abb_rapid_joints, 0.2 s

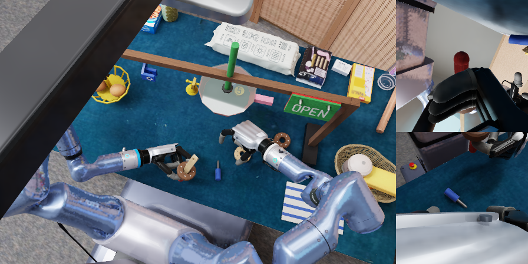R joints 55 -73 -8 -78 -112 56 44, 335 -120 100, -52 38 -77, 55 84 4, 72, tips -23 61 137, -29 151 136, -29 83 76, -47 87 73, -63 88 64. L joints -54 -99 21 -106 64 74 -34, 212 -8 100, -42 -91 7, 87 -42 -26, 18, tips 32 88 132, 37 126 130, 36 85 76, 53 87 71, 70 91 66. Camera 21 -129 1083, 32 13 -94, 36 -93 0
T_ROB_R: MoveAbsJ [55.4,-73.2,-7.8,-77.6,-111.9,55.7,43.8], vmax, fine, tool0;
T_ROB_R: g_MoveTo 72.0;
T_ROB_R: Set_thumb [-23.2,61.4,137.2];
T_ROB_R: Set_index [-29.2,151.0,136.3];
T_ROB_R: Set_middle [-29.3,83.3,76.2];
T_ROB_R: Set_ring [-47.1,86.6,73.0];
T_ROB_R: Set_little [-63.5,88.0,64.1];
T_ROB_L: MoveAbsJ [-54.4,-99.2,20.9,-105.9,63.6,73.9,-33.7], vmax, fine, tool0;
T_ROB_L: g_MoveTo 18.3;
T_ROB_L: Set_thumb [31.7,87.9,131.7];
T_ROB_L: Set_index [37.1,126.5,129.9];
T_ROB_L: Set_middle [35.9,84.7,76.5];
T_ROB_L: Set_ring [52.9,86.7,71.2];
T_ROB_L: Set_little [70.5,91.1,65.5];

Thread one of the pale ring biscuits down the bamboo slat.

T_ROB_R: MoveAbsJ [54.2,-75.2,-8.4,-73.2,-111.7,55.7,44.2], vmax, fine, tool0;
T_ROB_R: g_MoveTo 79.5;
T_ROB_R: Set_thumb [-23.2,61.7,137.2];
T_ROB_R: Set_index [-29.2,150.7,136.3];
T_ROB_L: g_MoveTo 0.4;
T_ROB_L: Set_thumb [31.7,87.7,131.8];
T_ROB_L: Set_index [37.2,127.1,130.2];
